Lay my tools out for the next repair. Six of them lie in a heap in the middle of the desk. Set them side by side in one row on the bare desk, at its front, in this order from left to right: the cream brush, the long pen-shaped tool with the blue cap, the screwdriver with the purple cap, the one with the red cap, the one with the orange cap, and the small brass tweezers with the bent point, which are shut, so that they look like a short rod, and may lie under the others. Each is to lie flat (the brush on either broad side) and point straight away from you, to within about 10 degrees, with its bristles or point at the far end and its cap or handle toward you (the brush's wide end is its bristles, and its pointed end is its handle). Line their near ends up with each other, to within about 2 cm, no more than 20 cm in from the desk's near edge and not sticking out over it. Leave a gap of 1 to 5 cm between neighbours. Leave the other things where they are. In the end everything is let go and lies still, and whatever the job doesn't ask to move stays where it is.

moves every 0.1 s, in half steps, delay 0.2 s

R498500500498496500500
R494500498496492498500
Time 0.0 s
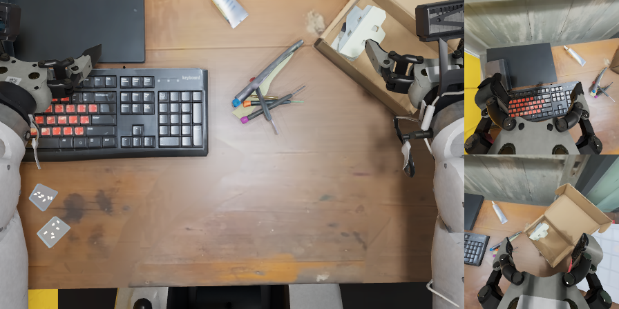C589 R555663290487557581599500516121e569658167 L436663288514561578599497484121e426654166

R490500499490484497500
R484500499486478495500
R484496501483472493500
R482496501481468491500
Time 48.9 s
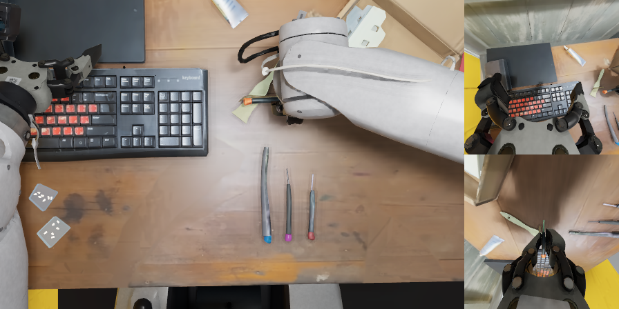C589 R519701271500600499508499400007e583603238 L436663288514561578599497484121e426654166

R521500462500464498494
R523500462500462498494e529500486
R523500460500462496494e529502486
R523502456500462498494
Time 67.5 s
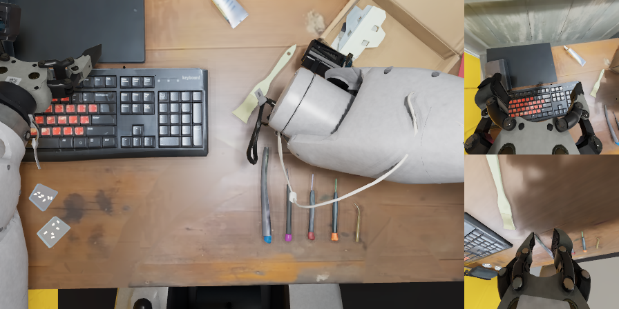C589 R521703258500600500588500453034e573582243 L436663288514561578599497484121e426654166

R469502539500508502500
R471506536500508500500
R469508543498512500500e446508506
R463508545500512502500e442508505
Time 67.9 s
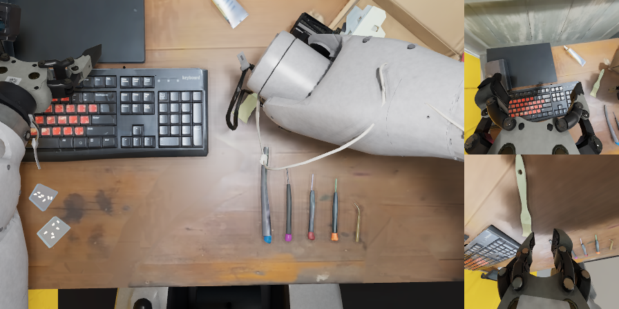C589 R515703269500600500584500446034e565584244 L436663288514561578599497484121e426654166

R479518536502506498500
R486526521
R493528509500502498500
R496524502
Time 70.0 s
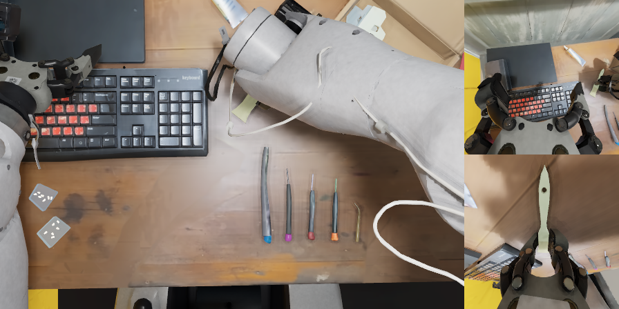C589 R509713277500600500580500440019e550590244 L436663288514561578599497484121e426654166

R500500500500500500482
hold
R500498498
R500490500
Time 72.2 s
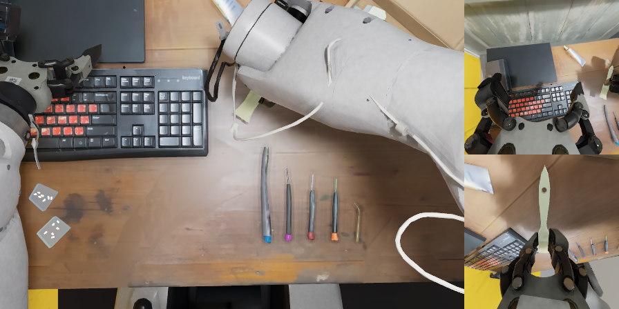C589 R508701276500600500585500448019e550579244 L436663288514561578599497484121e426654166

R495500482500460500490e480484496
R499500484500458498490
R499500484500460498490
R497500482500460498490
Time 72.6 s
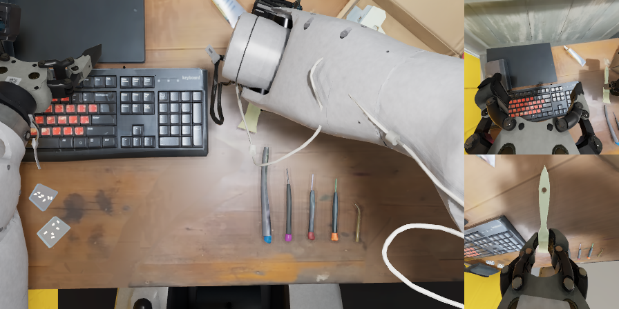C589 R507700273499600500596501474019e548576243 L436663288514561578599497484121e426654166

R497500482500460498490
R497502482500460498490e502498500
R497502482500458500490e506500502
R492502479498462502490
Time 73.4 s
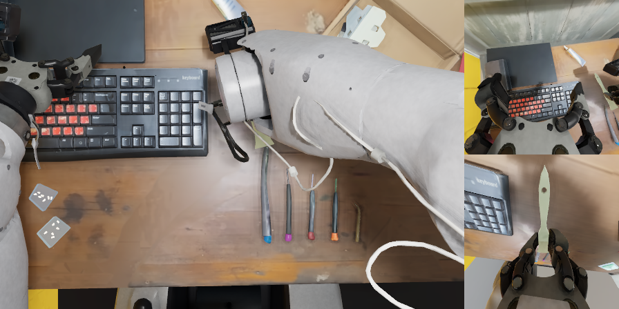C589 R505701267499600500595501530019e544573242 L436663288514561578599497484121e426654166

R494500478498462502490
R496502478498462500490
R499500482500460498490
R497500482502458498490e502500500
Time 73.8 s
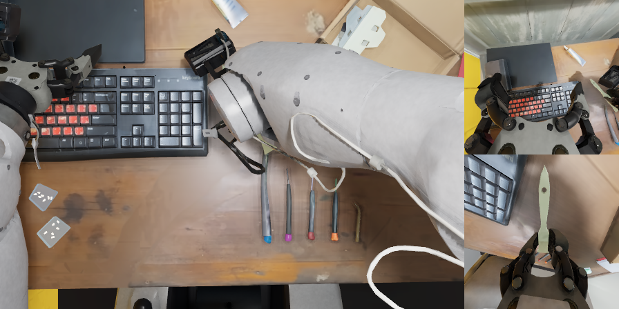C589 R504701264499600500583501556019e544572242 L436663288514561578599497484121e426654166

R499500482500458498490e508504503
R494502480498462500490
R496502480498462500490
R497502482500460500490
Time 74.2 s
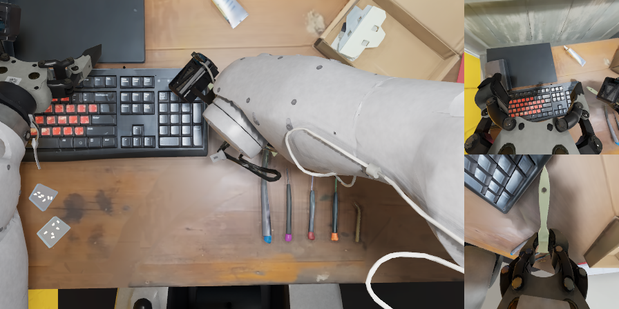C589 R504700261500600501565499576019e543572242 L436663288514561578599497484121e426654166

R499500484500460498490e506502502
R499500482500460498490e510506503
R494502478498460500490
R496502480500460500490
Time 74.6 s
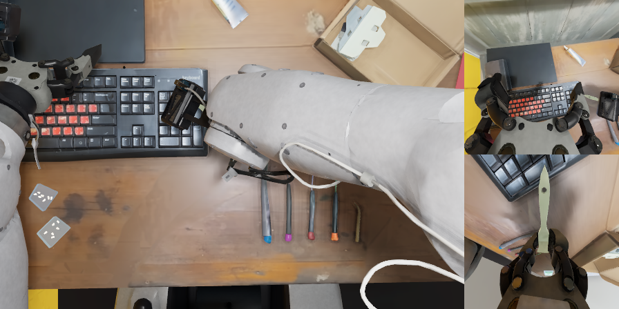C589 R503700258501600501538499592019e542571241 L436663288514561578599497484121e426654166

R497500482500460500490e504502502
R499500482500460498490e510506503
R496502480498462500490
R496502480498460500490
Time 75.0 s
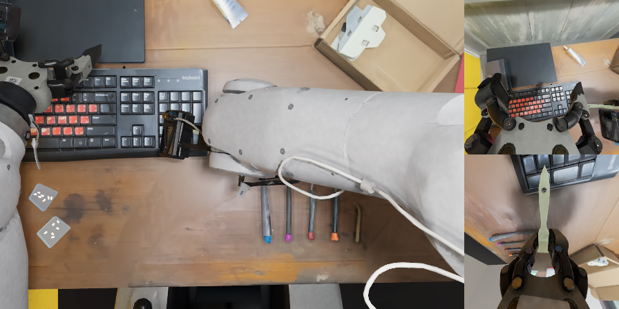C589 R502700255500600501510499599019e542571241 L436663288514561578599497484121e426654166

R497500482500460498490
R499500484502460498490e508506503
R499502482500460498490e517510507
R494502478498462500490
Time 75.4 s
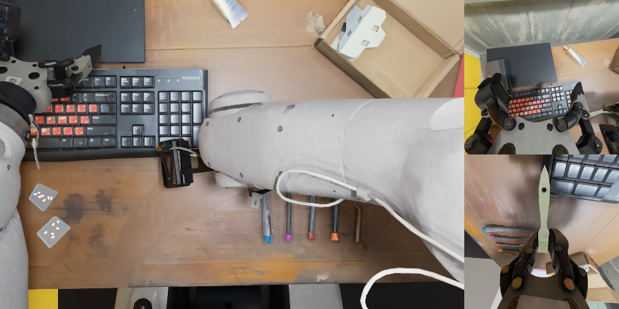C589 R501700251500600501482499598019e541570241 L436663288514561578599497484121e426654166

R494502480500460500490
R496500480500458500490
R501500482500460498490e512508505
R501500484500460498490e519514507
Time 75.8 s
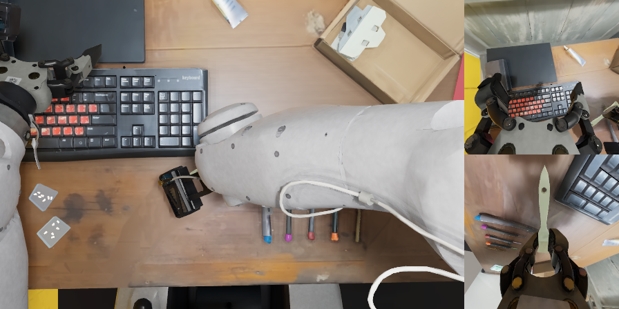C589 R499701248500600500455499589019e542571241 L436663288514561578599497484121e426654166

R494502480498462500490
R494502480498462500490
R496502480500460500490
R499500484500460500490e510510503
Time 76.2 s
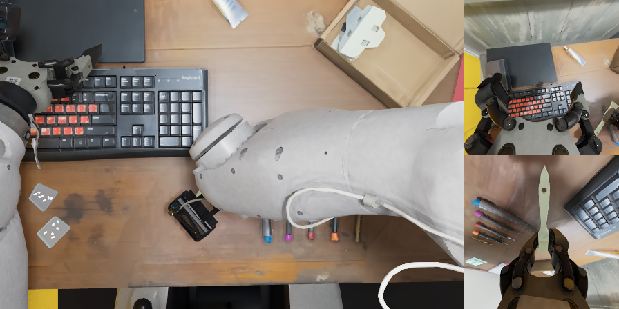C589 R499700245500600500431500573019e543572242 L436663288514561578599497484121e426654166

R499500484500460498490e514514505
R495502482500462500490
R494502478500460500490
R496502480500458498490
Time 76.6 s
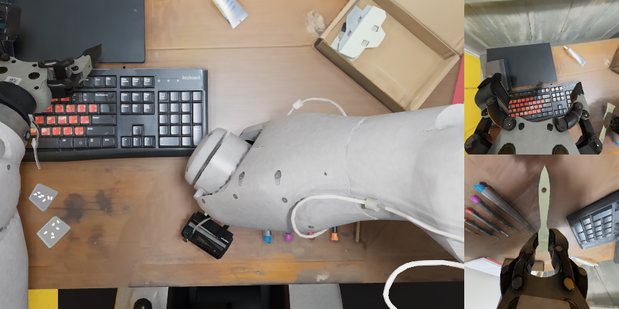C589 R498700242500600501413500550019e544573242 L436663288514561578599497484121e426654166

R499500482500460498490e508510503
R499500484500460500490e514514505
R494510480498462502490
R497518482500464500490
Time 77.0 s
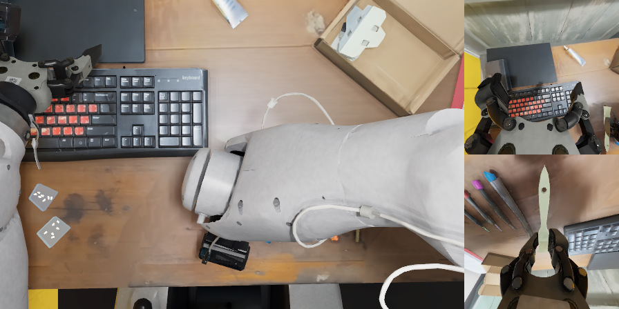C589 R497700239500600501403500523019e543573242 L436663288514561578599497484121e426654166

R501530486500474498490
R501534490500482498490e500538506
R502530496500488498490e509538507
R500524494
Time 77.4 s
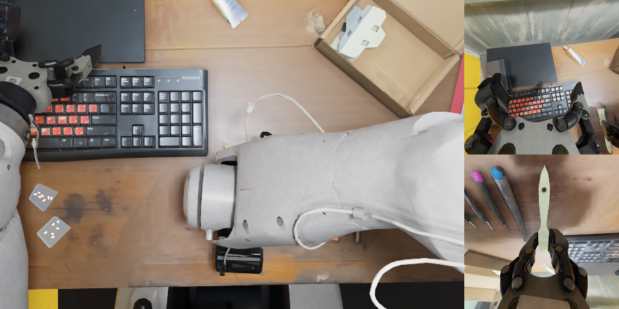C589 R496704236500600501400500501019e542576242 L436663288514561578599497484121e426654166

R498520498
R500518500
R500518502
R502518500e508524503
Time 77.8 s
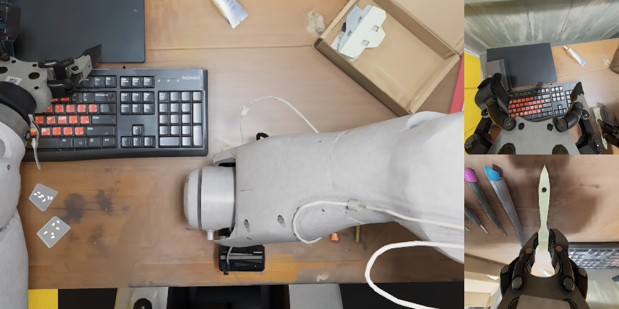C589 R496708235500600500400500498019e543582243 L436663288514561578599497484121e426654166

R502516500e510524503
R500516498
R500510502502500500514
R500504502502500500510
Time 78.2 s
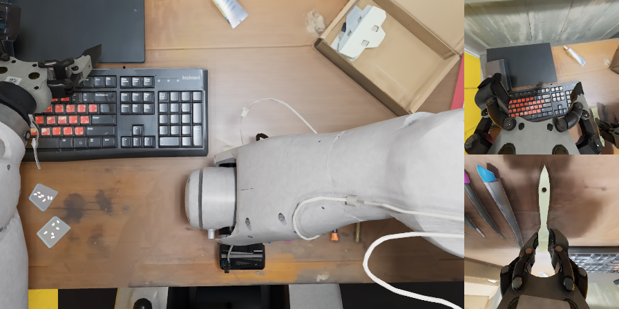C589 R496711235500600500400500498019e543585244 L436663288514561578599497484121e426654166

R500502500500500500508
hold
hold
hold
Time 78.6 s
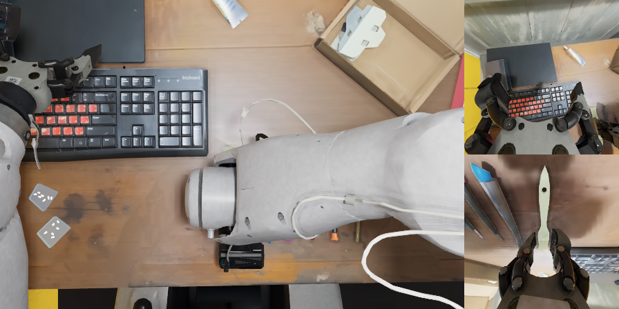C589 R496712235500600500400500498028e544586244 L436663288514561578599497484121e426654166

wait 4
R502490500
R500482500
R504460500
R506442500
R532426493500500500532
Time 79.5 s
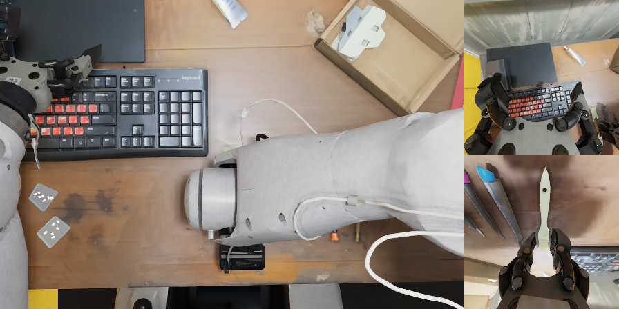C589 R496710235500600500400500498028e545584244 L436663288514561578599497484121e426654166

R555422486500500502532
R575420480500500500521
R580418478500500500505
R557424487
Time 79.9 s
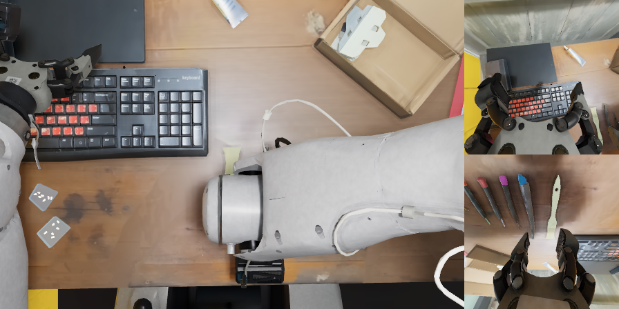C589 R504697232500600500400500497057e552572243 L436663288514561578599497484121e426654166

R532430495
R508448501
R502464502e498458480
R500482500e491472487
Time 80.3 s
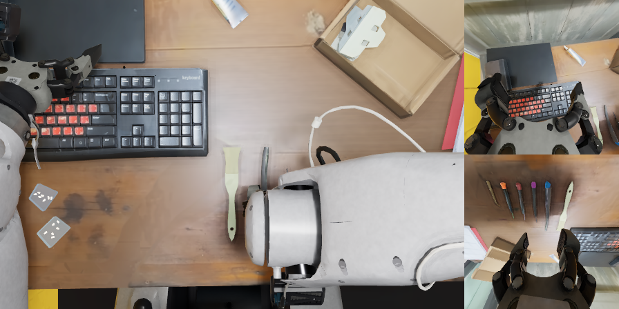C589 R513683230500600500400500497060e563560239 L436663288514561578599497484121e426654166

R502494502
hold
hold
hold
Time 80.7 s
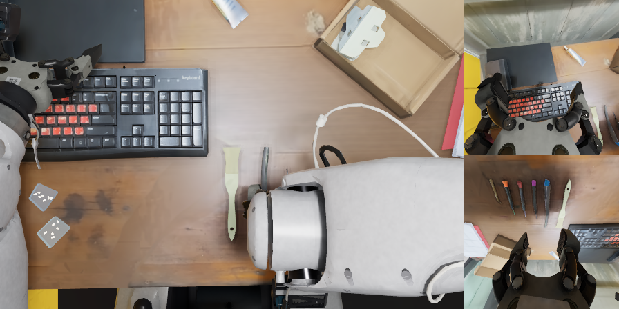C589 R513680230500600500400500497060e563555237 L436663288514561578599497484121e426654166

hold
hold
hold
hold
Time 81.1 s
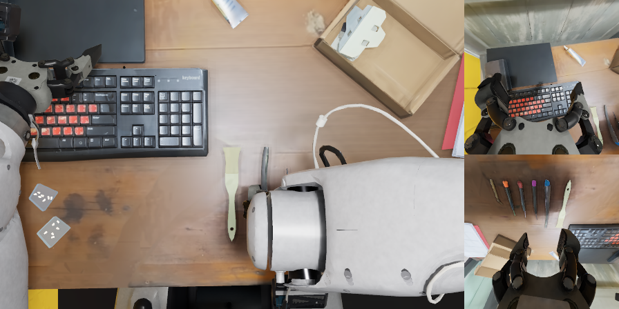C589 R513680230500600500400500497060e563555237 L436663288514561578599497484121e426654166

hold
hold
hold
hold
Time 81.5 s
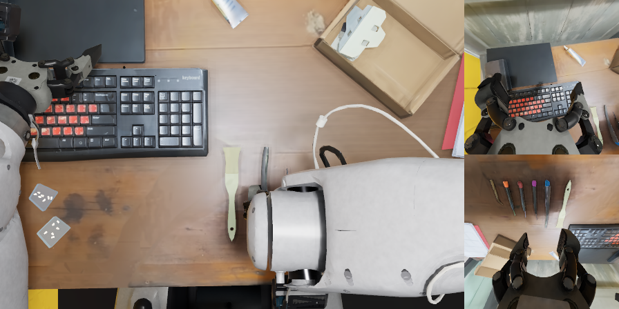C589 R513680230500600500400500497060e563555236 L436663288514561578599497484121e426654166

hold
hold
hold
hold
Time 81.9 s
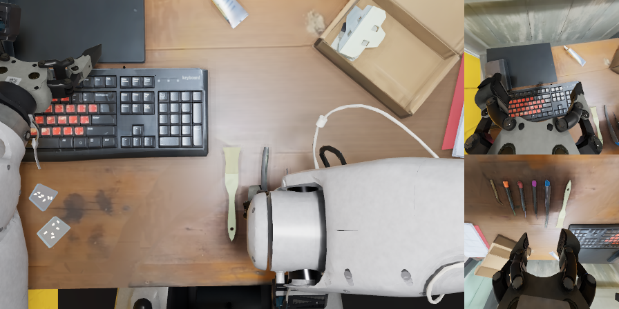C589 R513680230500600500400500497060e563555236 L436663288514561578599497484121e426654166

done
